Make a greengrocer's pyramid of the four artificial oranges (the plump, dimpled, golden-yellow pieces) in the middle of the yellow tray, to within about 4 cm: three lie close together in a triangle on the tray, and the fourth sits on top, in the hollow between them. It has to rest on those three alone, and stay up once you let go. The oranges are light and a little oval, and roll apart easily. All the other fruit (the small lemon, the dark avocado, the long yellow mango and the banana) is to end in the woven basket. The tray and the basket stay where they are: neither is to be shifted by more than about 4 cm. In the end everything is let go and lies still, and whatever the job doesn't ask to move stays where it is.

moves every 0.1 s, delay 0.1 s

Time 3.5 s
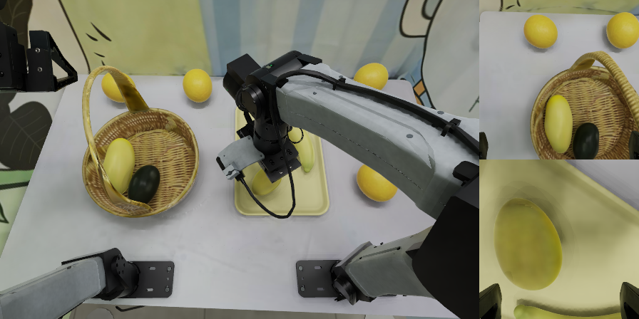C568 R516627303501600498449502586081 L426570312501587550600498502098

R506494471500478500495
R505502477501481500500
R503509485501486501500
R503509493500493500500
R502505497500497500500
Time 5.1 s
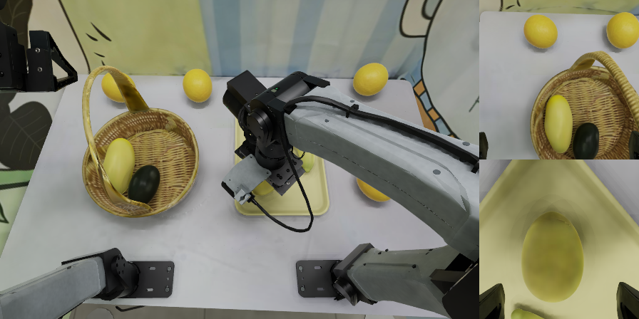C568 R516630297499600501431499573077 L426570312501587550600498502098

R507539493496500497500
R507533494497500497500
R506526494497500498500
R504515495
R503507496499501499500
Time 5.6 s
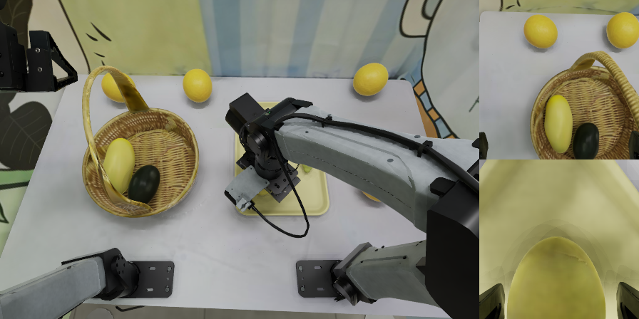C568 R517640297500600499431501572077 L426570312501587550600498502098

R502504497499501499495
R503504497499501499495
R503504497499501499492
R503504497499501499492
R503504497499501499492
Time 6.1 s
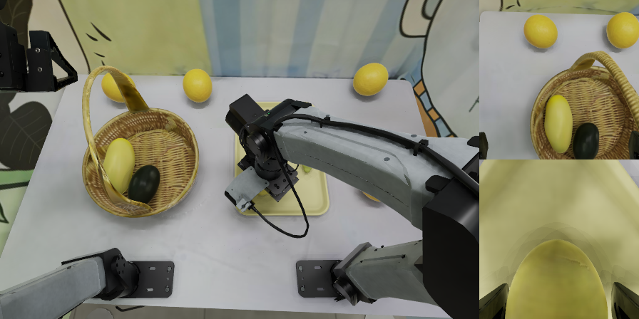C568 R517641297500600499431501572068 L426570312501587550600498502098

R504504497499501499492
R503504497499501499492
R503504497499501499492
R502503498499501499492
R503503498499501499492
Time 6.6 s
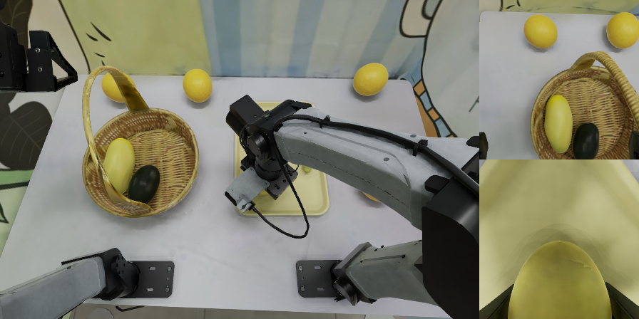C568 R517641296500600499431501572054 L426570312501587550600498502098

R502503498499501499492
R502503498499501499492
R502503498499501499495
R502503498499501499495
R499486500501500501506
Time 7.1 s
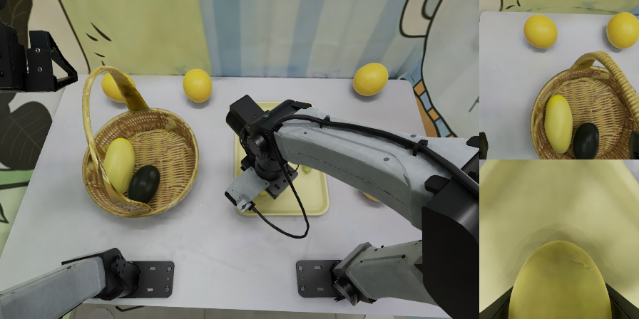C568 R517641296500600499431501572052 L426570312501587550600498502098

R496470503502500502500
R485459507503497506500
R470452516506494512500
R451456522506488517500
R438461525506482519500
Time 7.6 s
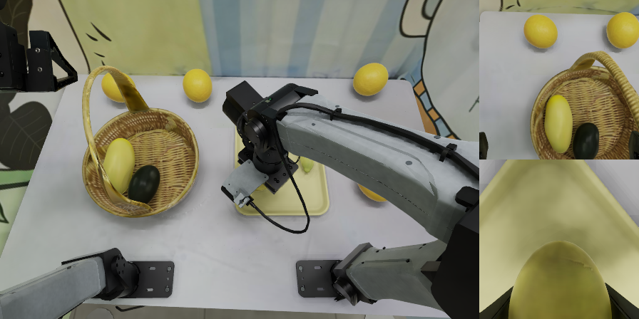C568 R512631299495600500428496570052 L426570312501587550600498502098

R431461526505481519500
R433461523503482517500
R432461525503485518500
R429462527503486518500
R429472525503489517500
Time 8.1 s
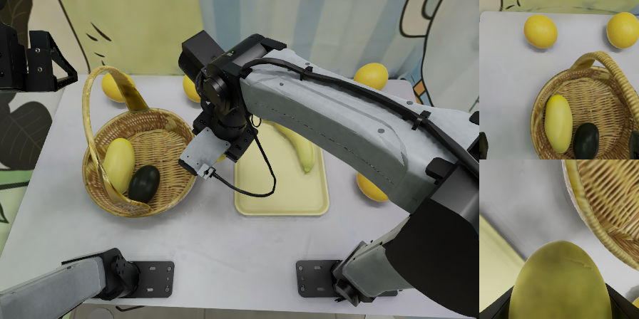C568 R488619311474596503420477555052 L426570312501587550600498502098

R428480523504490517500
R437506513505494513500
R446526505505496509500
R457540496504499505500
R466548492503502502500
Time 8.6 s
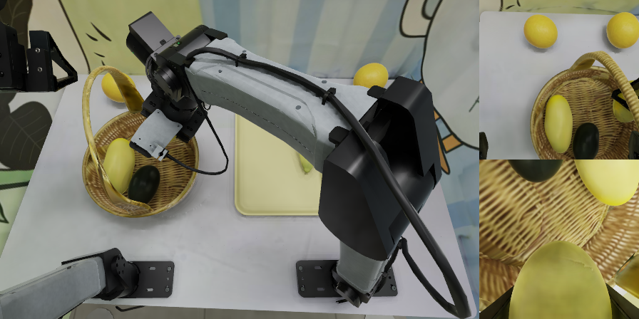C568 R460619320455589508421455542052 L426570312501587550600498502098

R475547493502504500500
R480541494502504499500
R485530498502505499500
R488523501501504499500
R493509503501503500500
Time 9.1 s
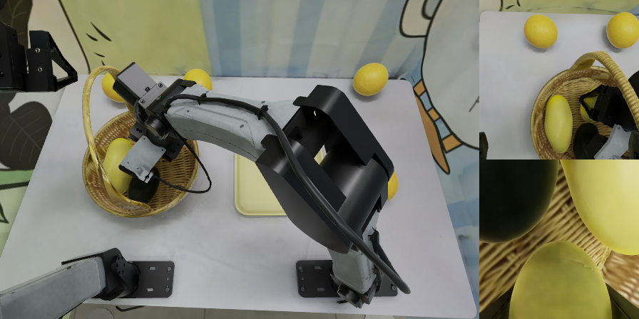C568 R449634318451586512423450539052 L426570312501587550600498502098

R497499504500503501500
R498494504
R498494503
R498494503
R498494503
R498494503
R498494504
R498494503
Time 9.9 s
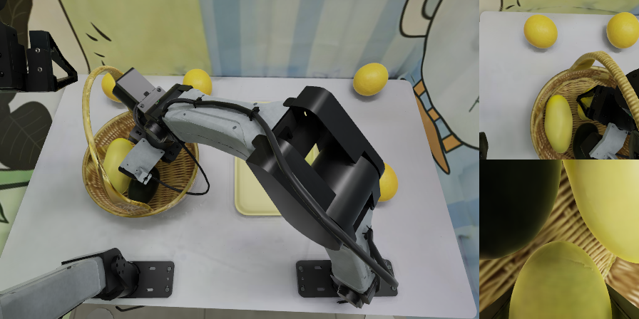C568 R448636318451586512423451541052 L426570312501587550600498502098

R498494503
R491497504
R484500505
R481502507
R482504506
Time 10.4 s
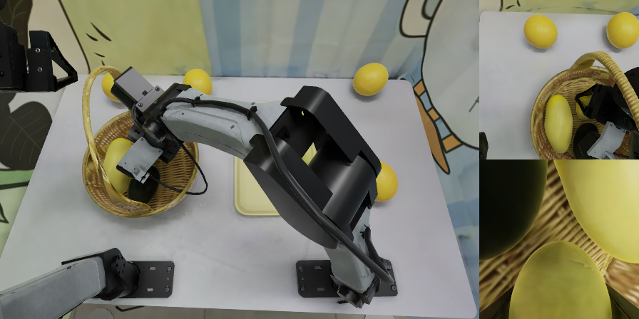C568 R446637319451586513424450542052 L426570312501587550600498502098

R491501504
R497497504
R497495503501501501516
R497495503501501501516
R497495503501501501509
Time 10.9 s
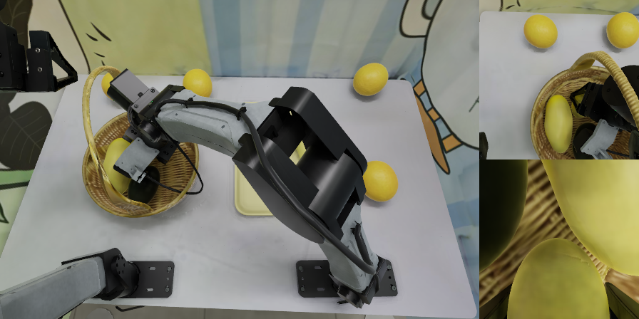C568 R444638319450586513424450542067 L426570312501587550600498502098

R500498502
R500498502
R500498502
R508489499
R517480497499501500500
R527465495495506501500
R532451496491510504500
R536444504483522509500
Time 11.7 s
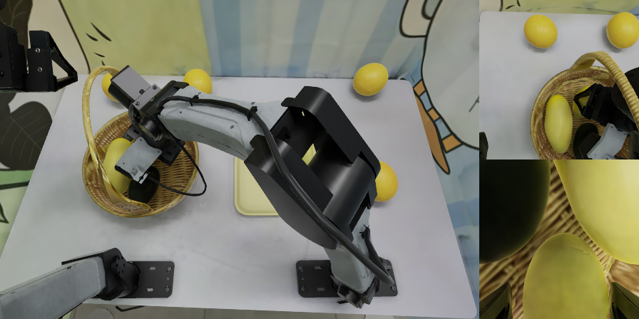C568 R449634317453588511424454545067 L426570312501587550600498502098

R538446508476530512500
R538451511471536513500
R535453511468538514500
R539464508467540510500
R543471505467541507500
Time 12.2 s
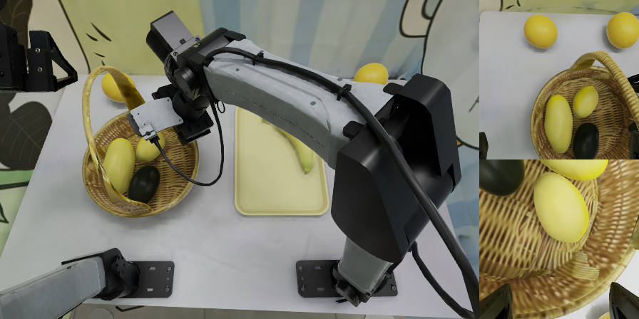C568 R470618320449586504460473588067 L426570312501587550600498502098

R555488502473542499500
R566503500479542492500
R576515497481542488500
R582520500483542485500
R583519504486542485500
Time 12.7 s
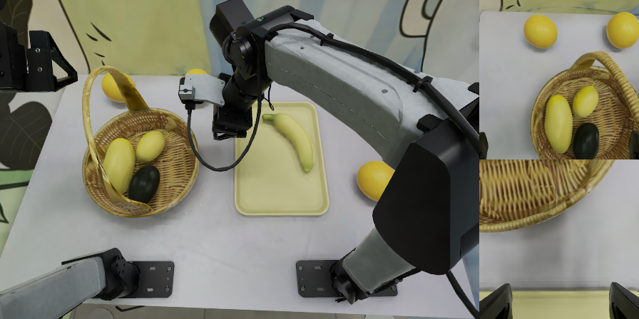C568 R494618319458591501507502600067 L426570312501587550600498502098

R582517505489542484500
R578515504492541484500
R574514502494540483500
R566511503497536484500
R559508503499533485500
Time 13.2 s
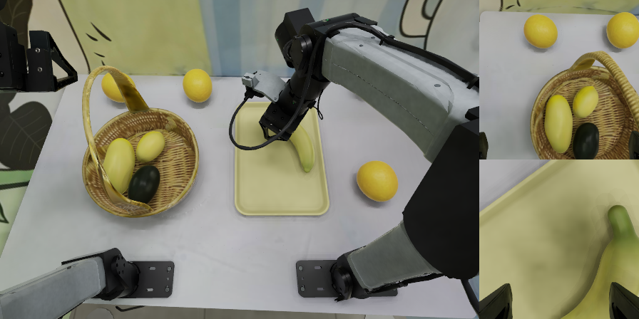C568 R526626320482598505563508578067 L426570312501587550600498502098

R544513502500525488500
R531518501500518491500
R515511501500510495500
R506502500500504498500
R503500500
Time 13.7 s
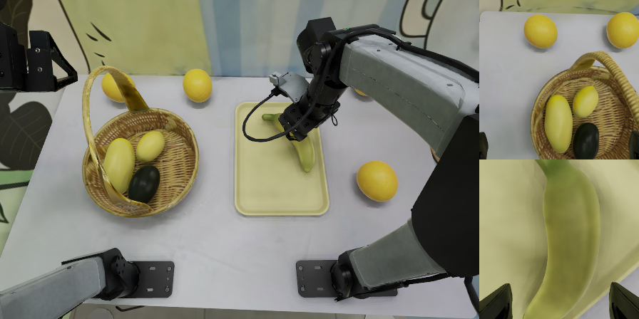C568 R535629320493599508578501562067 L426570312501587550600498502098

R502500500
R502500500
R502500500
R502500500
R502500500
R502500500
R502500500
R502500500
hold
R505513501499502499500
R508527502497504498500
R507537501496504497500
R506542498494503497500
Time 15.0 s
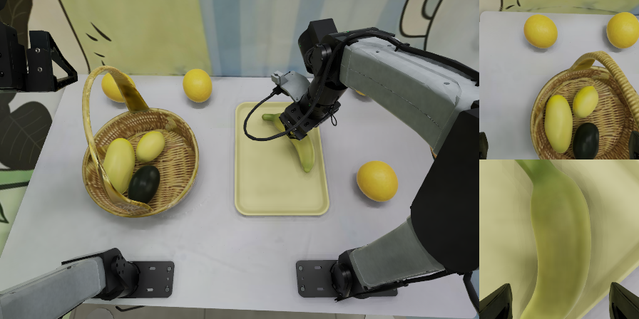C568 R537634322494599509580500560067 L426570312501587550600498502098

R502534497496502498500
R501527496497501499500
R499516496
R498509497498500500500
R498506497499500500495
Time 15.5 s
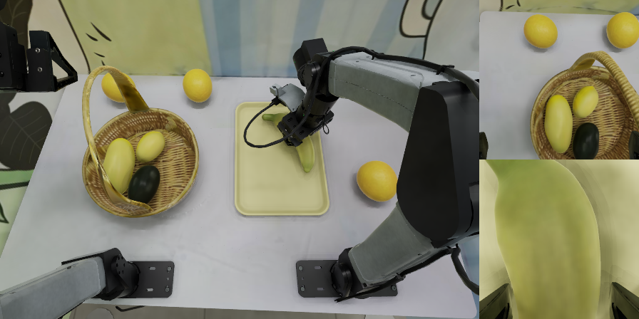C568 R537642323495600507581500559067 L426570312501587550600498502098

R498505497499499500495
R499505497498499500492
R499505496498499500492
R499505497498499500492
R499505497498499500492
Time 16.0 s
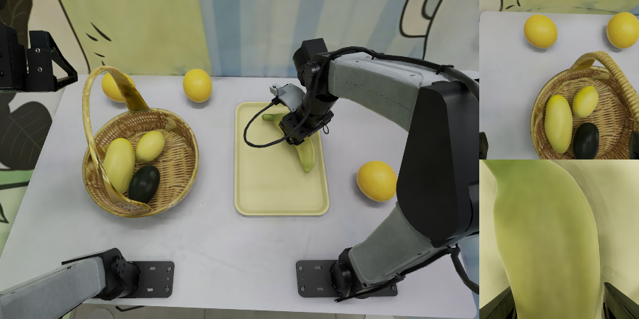C568 R537642323495600507581500559054 L426570312501587550600498502098

R499505497498499500492
R499505497498499500492
R499505497498499500492
R499505497499499500492
R499505497499499500492
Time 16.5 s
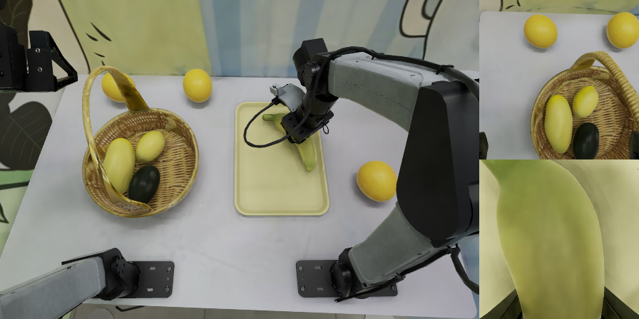C568 R537642323495600507581500559044 L426570312501587550600498502098

R499505497498500500492
R499505497498500500495
R499505497499500500506
R497487500500499500500
R494469503502499501500
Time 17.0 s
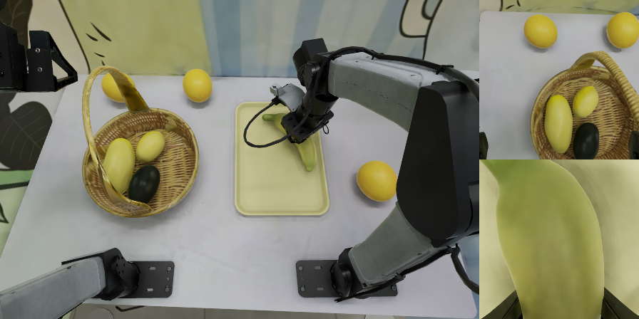C568 R537642323495600507581500559044 L426570312501587550600498502098

R487456503503500503500
R479446509507502504500
R458448503508506507500
R441456495507510509500
R427464486504515510500
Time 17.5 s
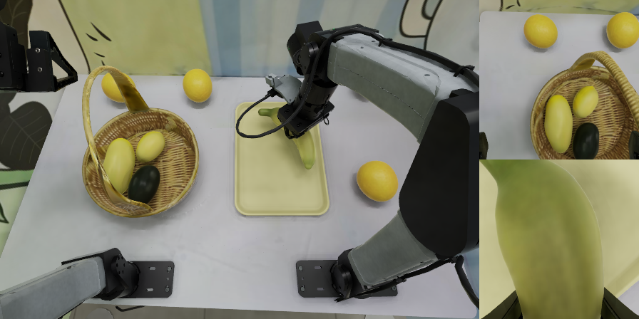C568 R531631320495600504582502558044 L426570312501587550600498502098

R422467482502519511500
R419467481501523511500
R419469480499525511500
R419473480498526511500
R420479479496526510500
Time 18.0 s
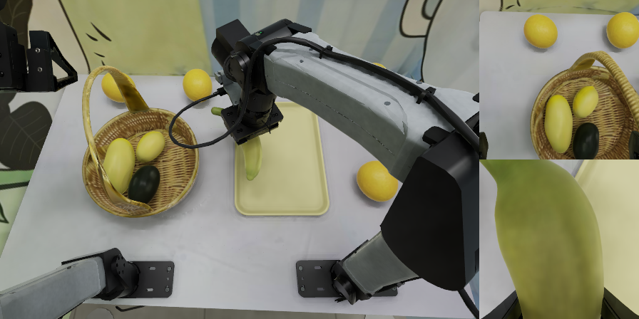C568 R497621310487599506591510541044 L426570312501587550600498502098

R428482479496525509500
R434481481497523508500
R445482485497520507500
R452484489498517506500
R466495494499513505500
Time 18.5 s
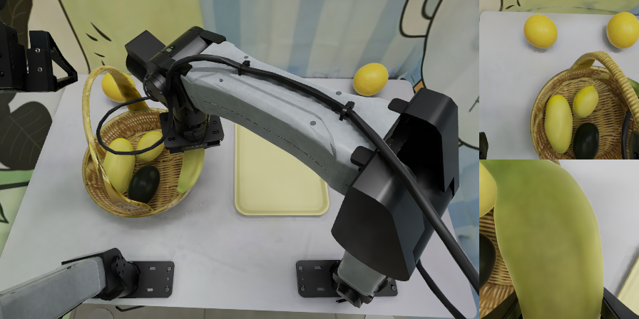C568 R471617302482598505597517519044 L426570312501587550600498502098

R475504497500509504500
R486500500501506504500
R494494501501503503500
R496492500501502502500
R496492500502501502500
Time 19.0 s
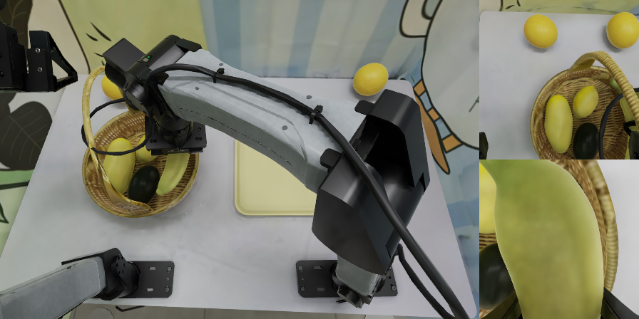C568 R466619302481598506598519512044 L426570312501587550600498502098

R496492500502501503500
R496492500502500502500
R496493500
R496492500
R496492500
R496492500
R496492500
R496492500
R496493500
R496493500
R497493500
R497493501
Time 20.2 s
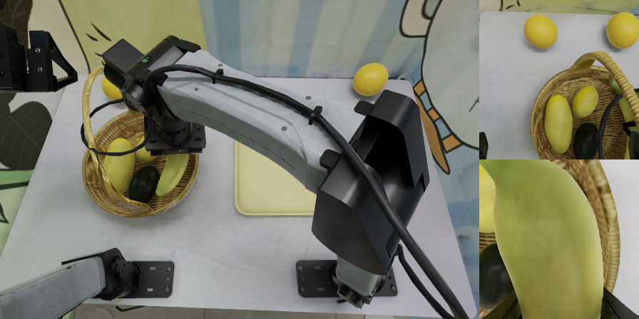C568 R466619302481598506598519512044 L426570312501587550600498502098

R497493501
R497493501
R497493501
R497493501
R497493501
R498493501
R498493502
R498494502
R499494501
R499494501
R499494501
R495509498499500501500
R491524496498500500500
R489536493496500499500
R493549490492500496500
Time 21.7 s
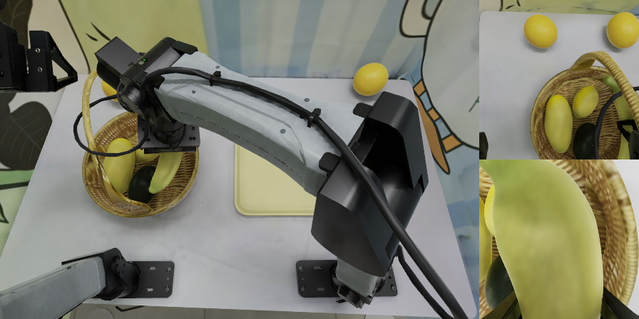C568 R462618303476596510596523512044 L426570312501587550600498502098

R496557490491501494500
R497557490491501494500
R500548489492500495500
R503541489493500495500
R506527494495500496500
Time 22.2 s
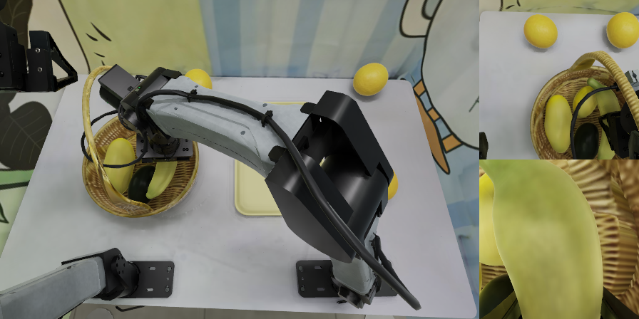C568 R457631303476597508597523511044 L426570312501587550600498502098

R507517497496500497500
R507515497496500497516
R507515497496500497516
R507515497496500497509
R507515496496500497500
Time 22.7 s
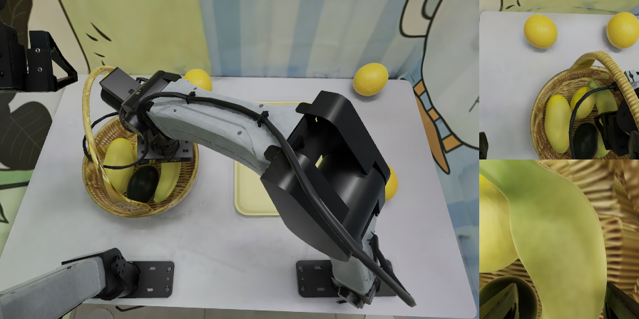C568 R457632303476597508597523511059 L426570312501587550600498502098

R507515496496500497500
R506515496496499497500
R508500498497499498500
R509485499498499499500
R510471500498499501500
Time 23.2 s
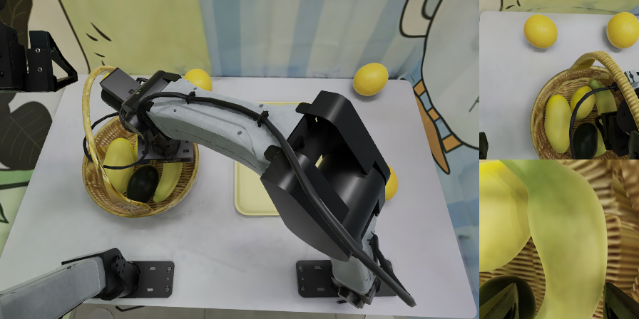C568 R459632302479598506597520510059 L426570312501587550600498502098

R506456505500498506500
R506442514502496511500
R507434521503495515500
R509429532505492519500
R510426538507489522500
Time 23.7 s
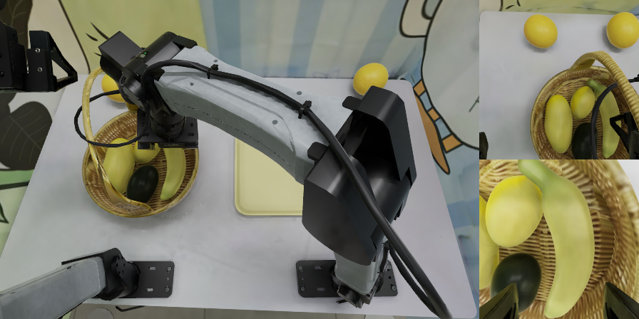C568 R461616306471596506595528511059 L426570312501587550600498502098

R508442542507487519500
R505459541507486515500
R503487539509486504509
R503515538511487494509
R502541540512487483520
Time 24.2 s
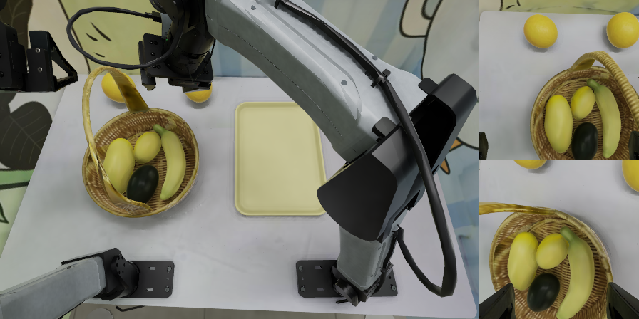C568 R465596324452586515586544525065 L426570312501587550600498502098

R503551545515488477516
R504552549517489474523
R506552547517489472516
R515544545516492471508
R524538542515494470500
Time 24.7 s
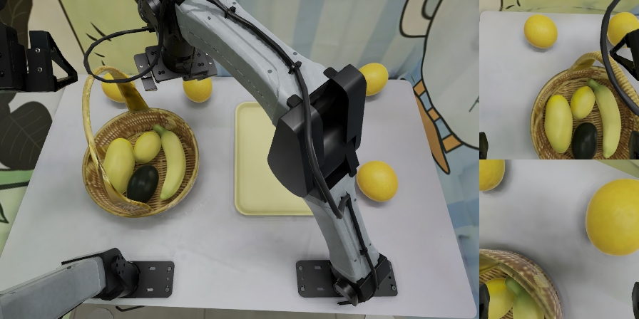C568 R465615343476593527590511541098 L426570312501587550600498502098

R523530537513496476500
R520525534510497482500
R514518519505498488500
R509513505501498493500
R508509500499498495500
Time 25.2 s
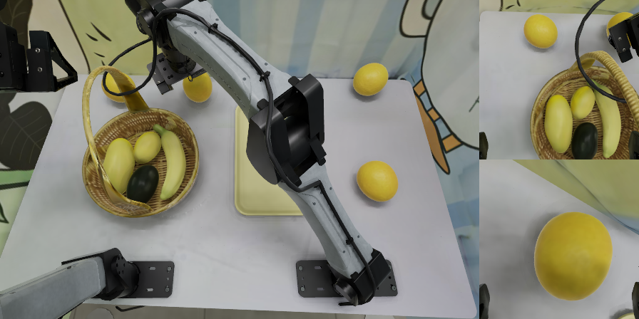C568 R469622352493593537589489544098 L426570312501587550600498502098

R506509499498498496500
R506507499498499496500
R506507500499499497500
R504506502
R504507501
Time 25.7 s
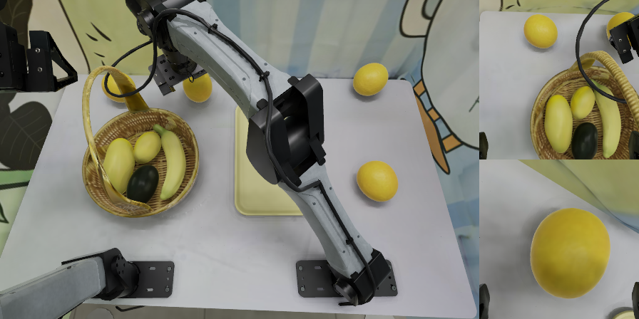C568 R470623352493593537589489544098 L426570312501587550600498502098

R506508499498499496500
R506507499498499497500
R506506500499499497500
R504506501
R504506501499499497500
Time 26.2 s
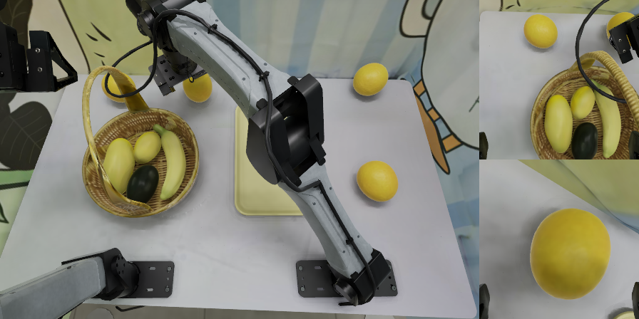C568 R470623352494593536589489544098 L426570312501587550600498502098

R505506501499499497500
R504506501
R504507501
R504507501
R505507502
R505507502
R504507501
R504507501
R504507501
R504507501
R504507501
R504507501
R504507502
R505507502
R506524507498499498500
R508541512497499497500
R511554513495499496500
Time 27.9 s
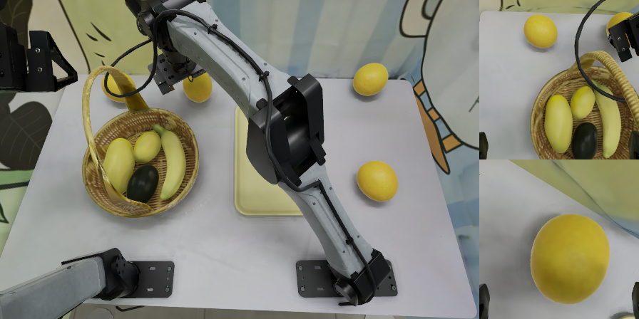C568 R469625354493592539589488545098 L426570312501587550600498502098

R513559514494499496500
R510554511494499496500
R507547507494498497500
R504530502496498498500
R503517500497499499500
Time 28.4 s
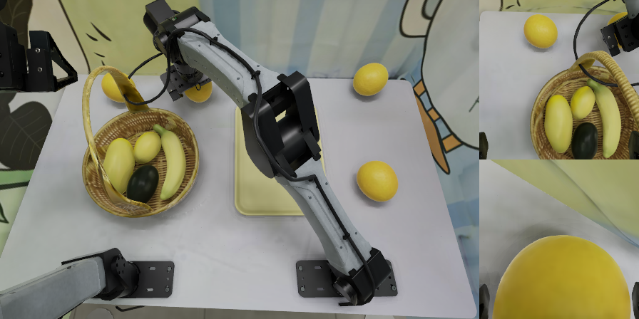C568 R471638359495593537589487545098 L426570312501587550600498502098

R505513498497499498495
R505513498497499498495
R505513498497499498492
R505513498497499498492
R505513498497499498492
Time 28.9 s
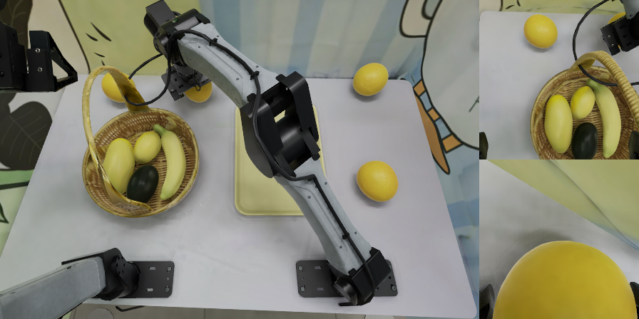C568 R471638360494592538588487545089 L426570312501587550600498502098

R505513498497499498492
R505513498497500498492
R505511498497500499492
R504510498497500499492
R504510498497500499492
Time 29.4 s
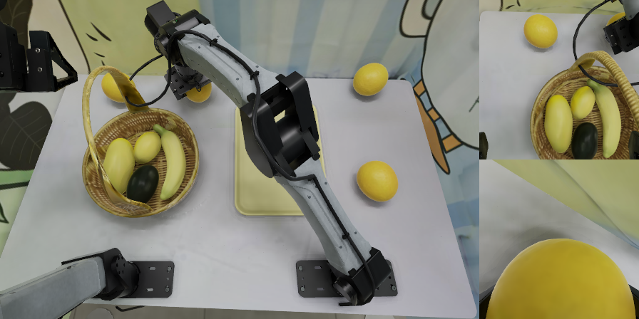C568 R471639360495593537588487546077 L426570312501587550600498502098

R504510498497500499492
R504510498497500499495
R504510498497500499506
R502489496499500500500
R501469493501501501500
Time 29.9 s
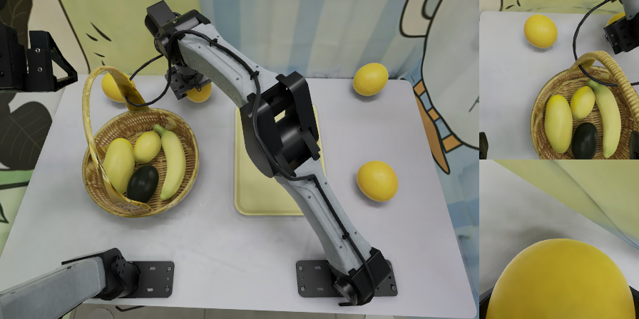C568 R471639360494593537588487546076 L426570312501587550600498502098

R510467489500502502500
R518467487501504505500
R529468481502505508500
R538468477503506510500
R548464468503508511500
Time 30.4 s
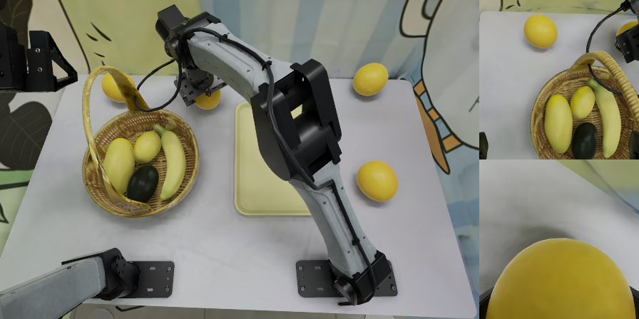C568 R481638351495595532589490544076 L426570312501587550600498502098

R553462461503509513500
R556467457503508514500
R556473458503508514500
R551481460502507513500
R545485463502505512500
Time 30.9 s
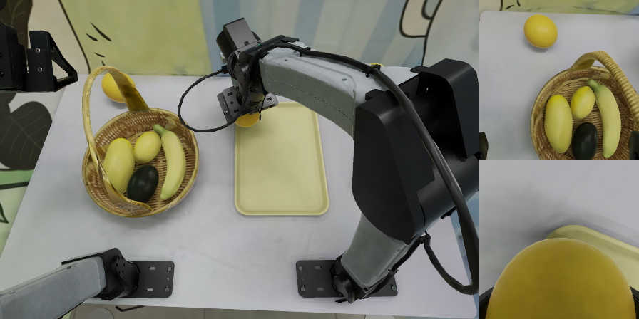C568 R508633333488594532594500533076 L426570312501587550600498502098

R534487471503504510500
R526488477503502509500
R512500487503500507500
R504511493501499504500
R497503499502499503500
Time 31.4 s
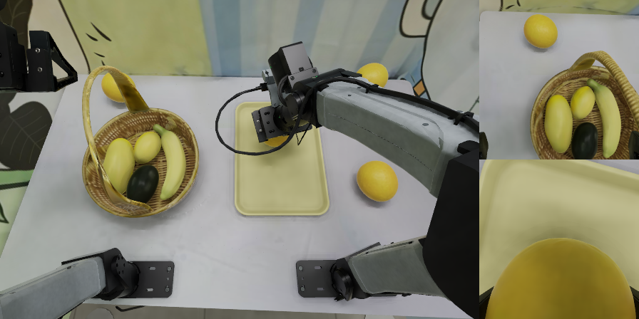C568 R519636323483593532596508527076 L426570312501587550600498502098

R495491503504499502500
R495487505504500502500
R495488505504500502500
R495488505504500502500
R495488505504500502500
R495488505504500502500
R495488505504500502500
R495488505504500502500
R495488505504500502500
R496488505504500502500
R497489505504500501500
R498492504
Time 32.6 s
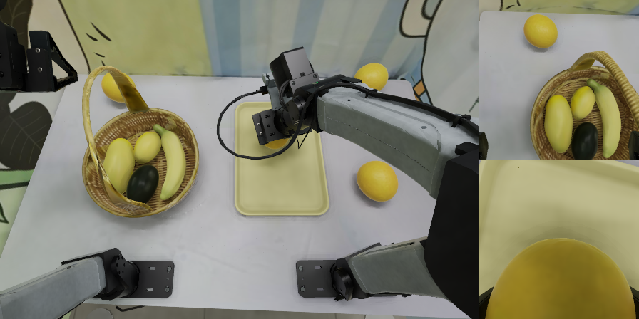C568 R519636323482592534596508528076 L426570312501587550600498502098

R498494504
R498494503
R498494503
R498494504
R498494504
R498494503
R498494504
R498495504
R498494503
R498494503
R498495503
R498495503
R498495503
R498494503
R497503501501500500500
R497511499500500500500
R497515497
R500521492496501498500
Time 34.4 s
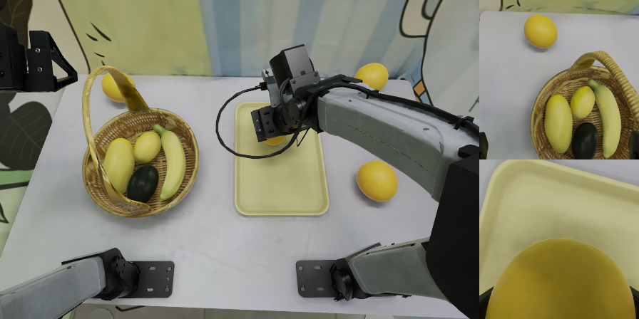C568 R518635326480591538595509529076 L426570312501587550600498502098

R501517492496501498500
R502512494496501499500
R502510495497500499523
R502510495497500499523
R503510495497501499513
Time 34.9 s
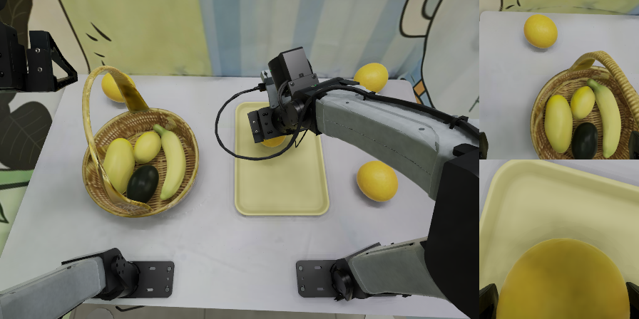C568 R518636326480590538595509529092 L426570312501587550600498502098

R503510495497501498500
R503510495497501498500
R503510495497501498500
R505495493498501499500
R508479491499501500500
R512462490499504503500
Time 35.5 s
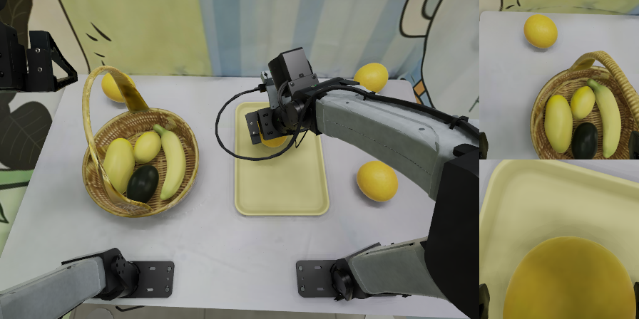C568 R519636323481592534595509528098 L426570312501587550600498502098

R513448495501508506500
R525452511498519510500
R534462521494528513500
R550479532492535513500
R559491537491537512500
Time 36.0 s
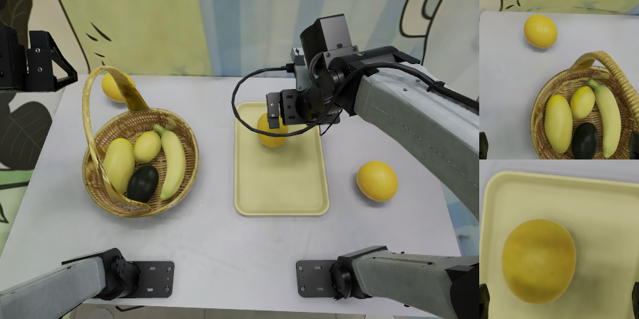C568 R529620324482592535598516508098 L426570312501587550600498502098

R567502539491537511500
R569505539493536509500
R570505540495536509500
R570506540495536508500
R568506537496535508500
